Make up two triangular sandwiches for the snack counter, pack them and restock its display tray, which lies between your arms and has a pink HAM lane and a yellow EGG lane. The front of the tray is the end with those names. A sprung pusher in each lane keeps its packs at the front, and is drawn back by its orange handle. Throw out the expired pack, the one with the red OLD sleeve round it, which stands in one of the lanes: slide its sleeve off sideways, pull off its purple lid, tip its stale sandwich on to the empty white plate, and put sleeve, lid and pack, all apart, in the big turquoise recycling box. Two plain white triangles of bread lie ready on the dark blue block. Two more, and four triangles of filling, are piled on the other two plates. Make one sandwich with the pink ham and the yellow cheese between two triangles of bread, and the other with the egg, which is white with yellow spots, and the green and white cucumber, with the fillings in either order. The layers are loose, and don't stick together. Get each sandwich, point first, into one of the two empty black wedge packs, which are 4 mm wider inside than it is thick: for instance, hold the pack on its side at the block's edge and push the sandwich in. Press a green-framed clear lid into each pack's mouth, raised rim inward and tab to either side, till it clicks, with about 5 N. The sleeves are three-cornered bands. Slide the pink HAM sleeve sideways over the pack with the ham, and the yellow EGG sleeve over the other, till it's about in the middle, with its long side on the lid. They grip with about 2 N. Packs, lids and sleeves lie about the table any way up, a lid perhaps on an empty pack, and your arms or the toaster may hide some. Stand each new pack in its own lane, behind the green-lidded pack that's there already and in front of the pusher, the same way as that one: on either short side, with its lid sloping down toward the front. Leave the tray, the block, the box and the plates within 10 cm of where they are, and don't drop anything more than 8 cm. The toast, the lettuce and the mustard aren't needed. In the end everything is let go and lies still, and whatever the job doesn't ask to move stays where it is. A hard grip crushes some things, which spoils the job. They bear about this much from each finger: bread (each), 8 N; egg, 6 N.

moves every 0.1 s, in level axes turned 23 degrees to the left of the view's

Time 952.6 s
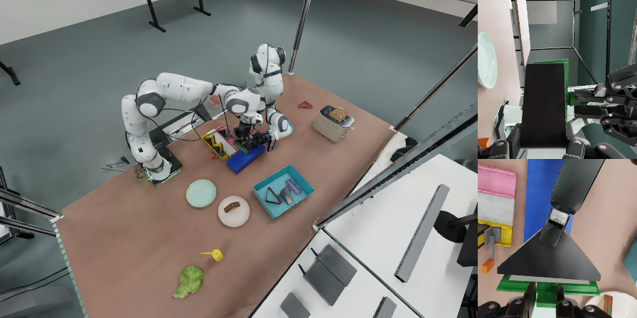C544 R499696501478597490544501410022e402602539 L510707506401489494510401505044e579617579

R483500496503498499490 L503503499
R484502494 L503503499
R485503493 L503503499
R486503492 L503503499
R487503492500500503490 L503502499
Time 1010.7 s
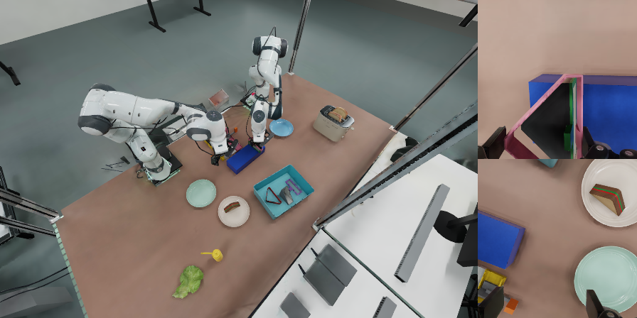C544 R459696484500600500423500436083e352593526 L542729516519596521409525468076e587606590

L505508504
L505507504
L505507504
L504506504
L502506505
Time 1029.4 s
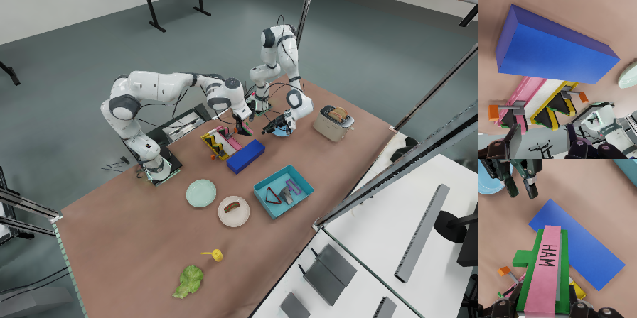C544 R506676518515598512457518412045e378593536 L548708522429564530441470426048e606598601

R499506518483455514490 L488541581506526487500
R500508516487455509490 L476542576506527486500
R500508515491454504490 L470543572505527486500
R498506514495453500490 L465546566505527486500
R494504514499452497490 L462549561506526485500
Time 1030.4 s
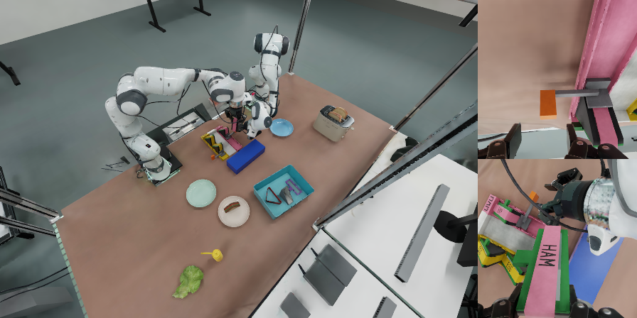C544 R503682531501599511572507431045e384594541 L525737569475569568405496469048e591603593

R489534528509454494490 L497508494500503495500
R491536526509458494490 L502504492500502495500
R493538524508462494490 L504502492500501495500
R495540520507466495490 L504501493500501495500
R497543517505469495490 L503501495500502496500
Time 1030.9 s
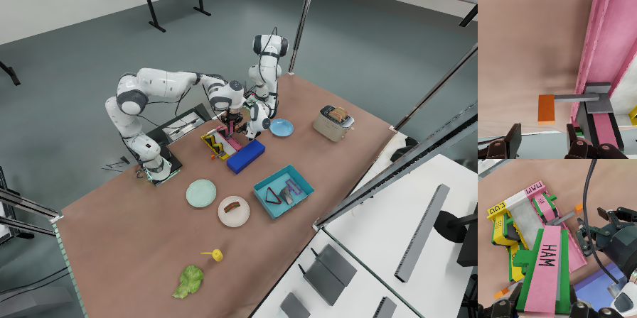C544 R499692540498598521598506480045e385594542 L525738568477570568405498470048e589604592

R499546515505471496490 L501501496501501496500
R500547514504471496490
R500546513504473496490
R500544512504475496490
R500536510504481497490
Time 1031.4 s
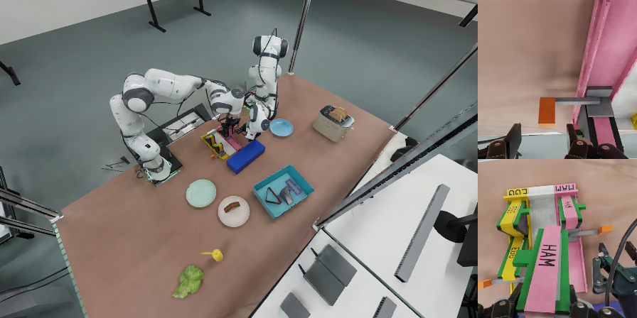C544 R497705545493597524598502520045e390596545 L525738567480570568404501471048e588605591

R501529507503486498490
R502520504502493498490
R503513502502498498490
R503509502
R503508501
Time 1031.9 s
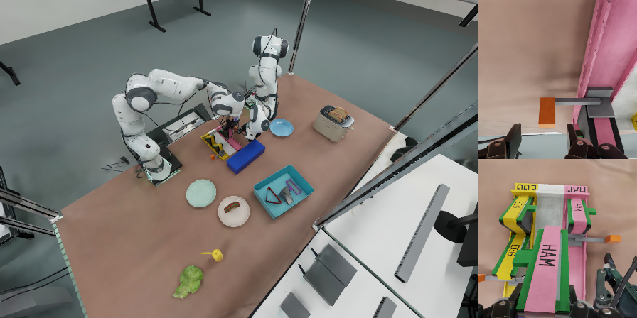C544 R497710546491597524595501531045e393597546 L525738567480570569404501471048e588606590

R502508501
R502508501
R501508501
R500507501
R500505500
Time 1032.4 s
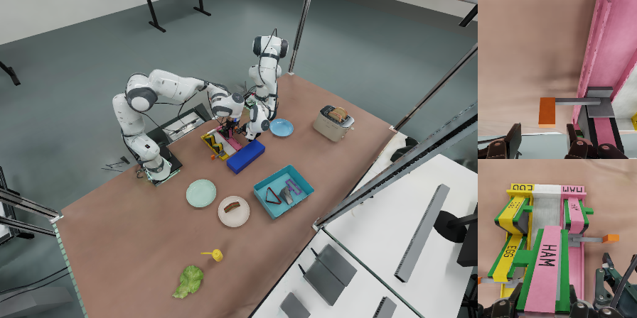C544 R497711546493596526596500528045e393597546 L525738567480570569404501471048e588606590

R500502500
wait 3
L499503505
L498507510
L495516520
L493525528
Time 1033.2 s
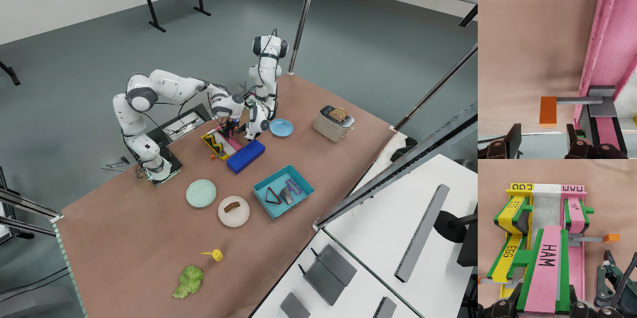C544 R497712546493596526596500528045e393598546 L525739568480570569404502471048e588605590

L491529530
L489530529
L490524521
L491519513499498503500
L493514506499498503500
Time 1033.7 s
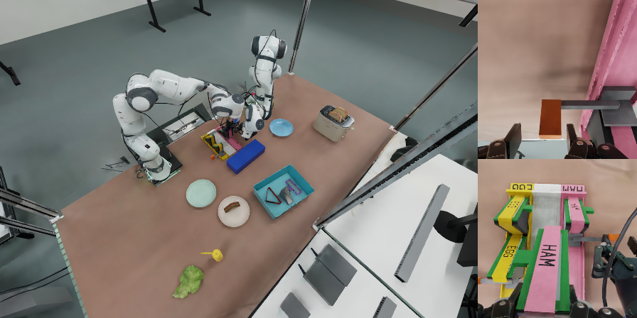C544 R497712546493596526596500528045e393598546 L524745577483571569404503472048e585606591

L493511503500498503500
L494509502500499503500
L493509502500499504500
L493509502500499504460
L493509502500499504460
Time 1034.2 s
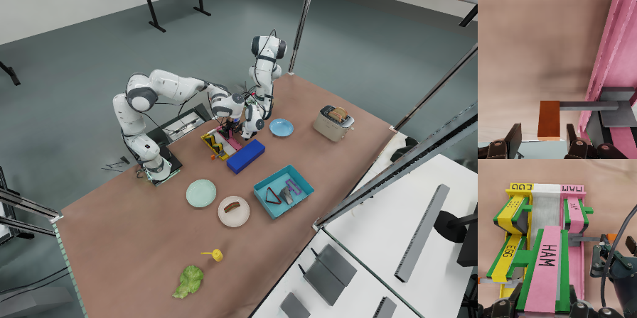C544 R497712546493596526596499528045e393598546 L523746577481571568404502472040e585606591

L495509502500499503460
L497507502500499502469
L501504502500500501476
L501504502500500501476
L501504502500500501476
L501504502
L501504502
L501504502
L501504502
L501504502
L501504502
L501504502
L501504502
L502504498
L504503493
R500501501 L507503482
R501502501 L510503470
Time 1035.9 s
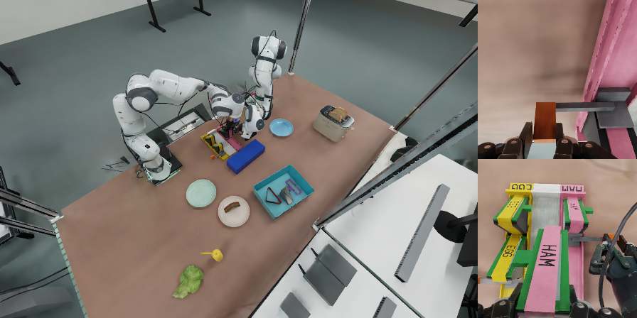C544 R497712546493596526596499528045e393598546 L523746577480570568404501471024e585606591

R507508503500499501490 L514503457
R513514505 L518503446
R522524508500498502490 L520503440
R531534510499498503490 L520503438
R533543509498498504490 L520503440
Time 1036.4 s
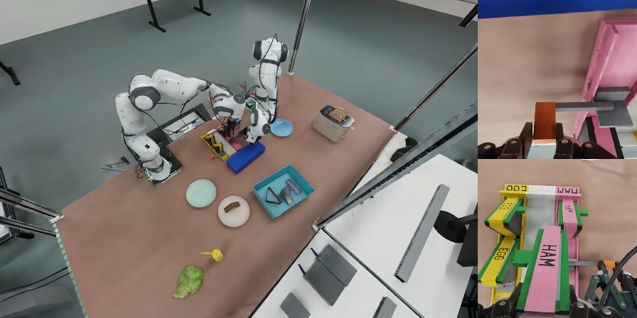C544 R501715549493596527596499529045e397600548 L526746563478570568404499471025e586610585

R532548506498498504490 L519503444
R524548503498498504490 L517504452
R518544500499498503490 L515504459
R512534499 L512504468
R509524498 L510504474
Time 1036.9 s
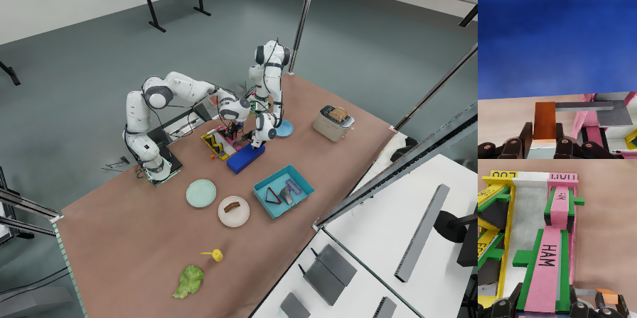C544 R506728550488596525595503531045e409607553 L530746553478569568405499470025e587613580

R508515499 L509504480
R508509499 L508504483
R508507500 L507504485
R507508500 L507504485
R507508500 L507504485
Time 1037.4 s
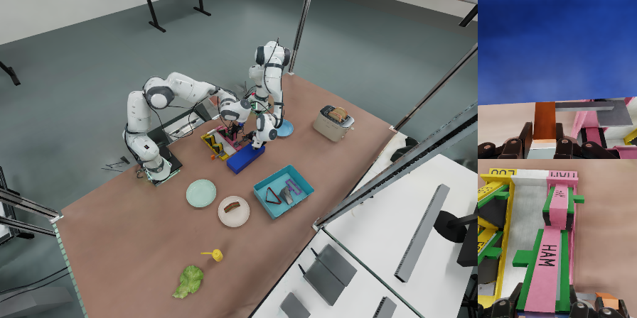C544 R507729550488596526595503532045e410608554 L530746551478569568405499470025e587614579

R506509499 L507504486
R506508499 L506504490
R505508498 L504504494
R504505499 L503504498
R502502500 L503504500
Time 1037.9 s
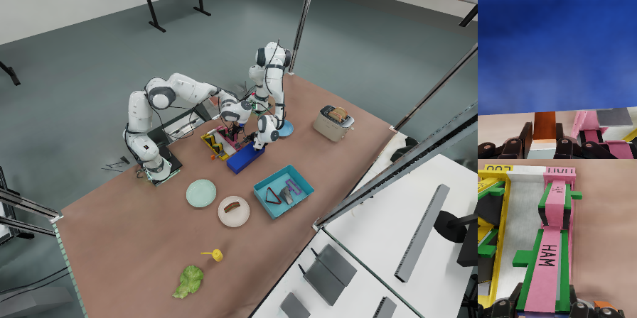C544 R508731550488596525595503531045e412610554 L531746548478569568405499470025e587615577

L503504500
R500498500 L503504500
R499498500 L503504500
R499498500 L503504500
R498498500 L503504500
R498498500 L503504500
R498498500 L503504500
R498498500 L503504500
R498498500 L503504500
R498500500 L503504500
R498502500 L503504500
R499506500499501500490 L503504500
R499511500 L503504500
R499517500 L503504500
R498523500 L503504500
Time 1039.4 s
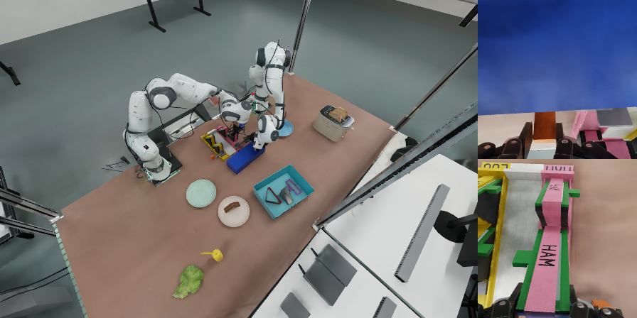C544 R509732550489596525595503531045e412610554 L531746548478569568404499470025e587615577

R498525500 L503504500
R498525499 L503504500
R499522499 L503504500
R499519499 L503504500
R499515500 L503504501
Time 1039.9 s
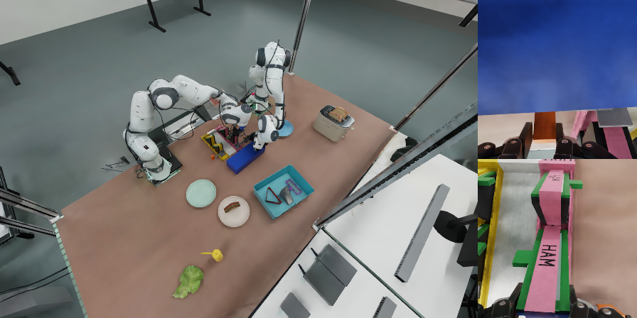C544 R509739550489596525595503530045e415612555 L531746548478569568404499470025e587615577

R499512500 L503504501
R499509500 L503504501
R499508500 L503504501
R499507500 L503504501
R499507500 L503504501
R499506500 L503504501
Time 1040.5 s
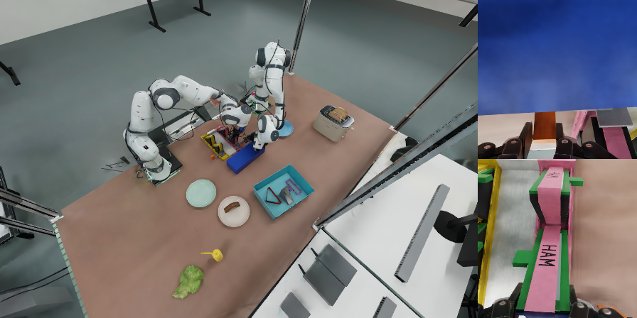C544 R509740550489596525595503531045e415613555 L531746548478569568404499470025e587615577

R499505500 L503504501
R499503500 L503504501
L503504501
L503504501
L503504501
L503504501
L503504501
L503504501
L503504501
L503504501
L503504501
L503504501
R500499500 L503504501
R500501500 L503504501
R500502500 L503504501
R500504500 L503504501
R499505500 L503504501
R499507500 L503504501
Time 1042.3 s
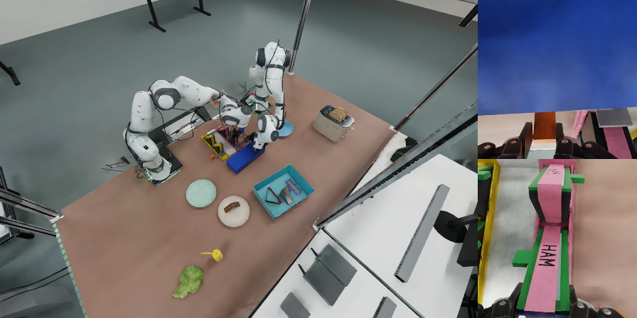C544 R509742550489596525595503531045e416614555 L531746548478570568404499470025e587615577

R499509500 L503504501
R500509500 L503504501
R500509500 L503504501
R501508500 L503504501
R501507499 L503504501
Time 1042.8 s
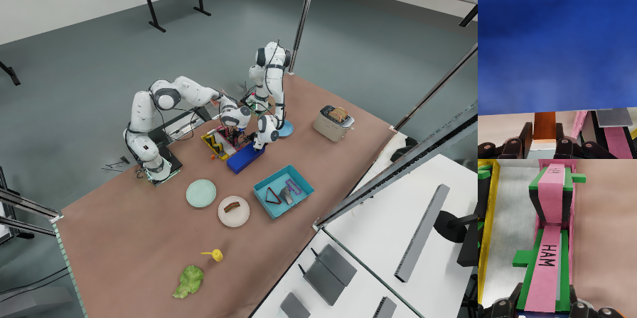C544 R508743550489596525595503531045e416614555 L531746548478570568404499470025e587615577

R501507499 L503504501
R501506499 L503504501
R501506499 L503504501
R501505499 L503504501
R501504500 L503504501
R501502500 L503504501
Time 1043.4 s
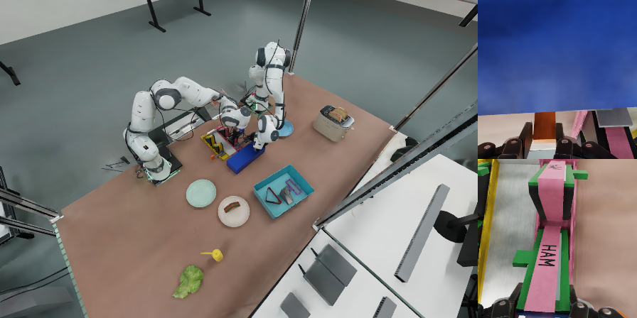C544 R508744550489596525595503531045e417614555 L531746548478570568404499470025e587615577

L503504501
L503504501
L503504501
L503504501
L503504501
L503504501
L503504501
L503504501
L503504501
R502501500500500500514 L502504501
R501501500500500500513 L503504501
R501501500500500500513 L502504501
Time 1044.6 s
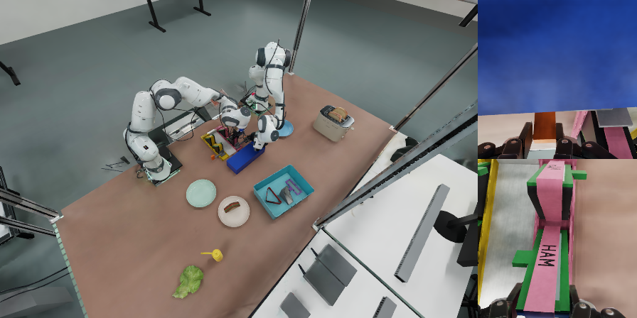C544 R508745550489596525595503531053e417615555 L531746548478570568404499470025e587615577

R500500499500500500509 L503504501
L503504501
L502504501
L502504501
L502504501
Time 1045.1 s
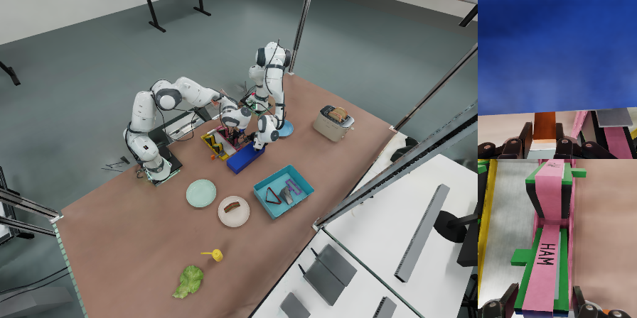C544 R509745550489596524595503531057e417615555 L531746548478570568404499470025e587615577

L502504501
L502504501
L502504501
R499498501 L502504501
R499497501 L502504501
R499493501 L502503502
R499488501 L502503503
R498476501 L501503506
R497466500 L500502509
R493452499500500501527 L499502513
R488442497499500502527 L498501516
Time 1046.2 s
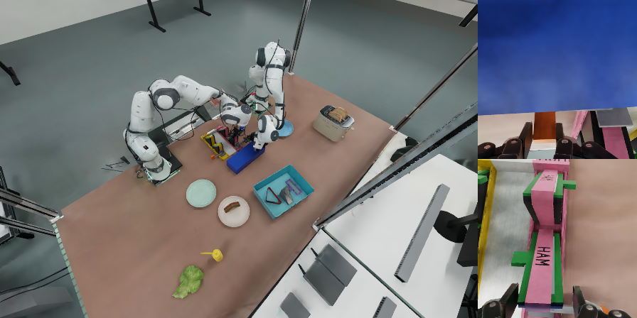C544 R511737551492596527595500531064e414612554 L531746548478569569404499471025e587615577

R482434493498500503526 L498501518
R477431492497500503513 L497500518
R474435492497501504500 L498500516
R472442492497501504500 L498500514
R474459493496501504500 L499500512
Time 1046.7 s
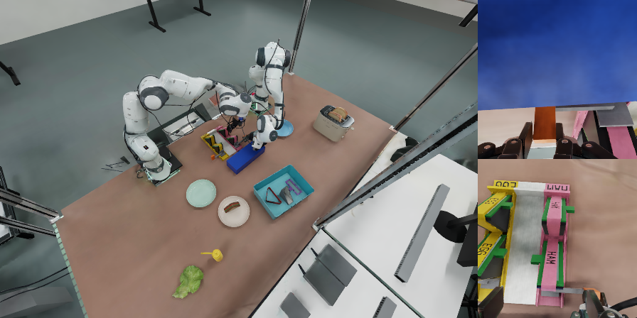C544 R508713549492596528595499531084e404604550 L530746550479569570404499472025e587615577

R476473493496501504500 L499500511
R479488495496501504500 L499500511498499498490
R482498495496500504500 L499500511498499498490
R483502495495500504500 L499500511498499498522
R484502495495500504500 L499500511498499498522
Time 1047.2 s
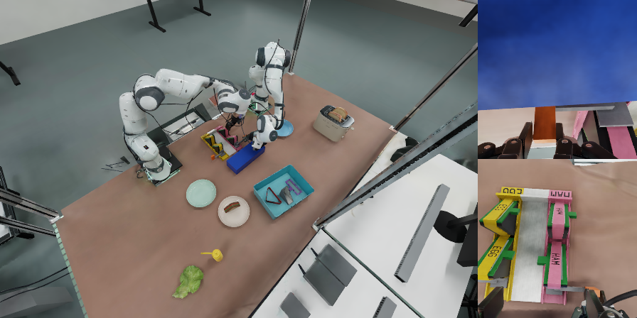C544 R506708549492596528595499531084e400601548 L530747550479569569404499472028e587615578

R485502495496501503500 L499500511498499498522
R486501495496501503500 L499499513499499498515
R487500497497501503500 L499495513
R490498499 L499492509
R494497500 L499490505
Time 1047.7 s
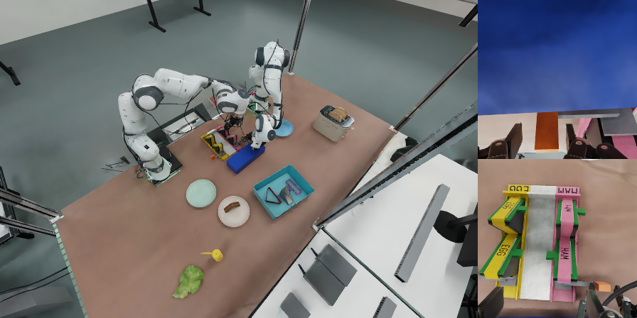C544 R503709548489596524595503531084e399601548 L530749553480570569404500472047e586614578

R498498500 L499491502
L499493501
L499496501
hold
L498501500
